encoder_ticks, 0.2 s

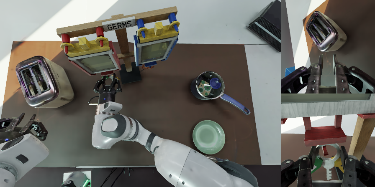R joints 26 43 32 -85 -115 119 117, 655 154 161, 96 2 -26, 3 -100 1, 47. L joints -51 -39 17 -132 49 103 -20, 448 359 368, 48 41 -78, -21 -80 -56, 24. Camera 470 4 763, 15 -2 -99, 0 -100 2
2340,2536,2413,1083,741,3403,3375,47,1462,1602,2240,544,2604,3224,1816,24

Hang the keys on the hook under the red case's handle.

2348,2564,2408,1111,734,3409,3367,7,1462,1602,2240,544,2604,3224,1816,24
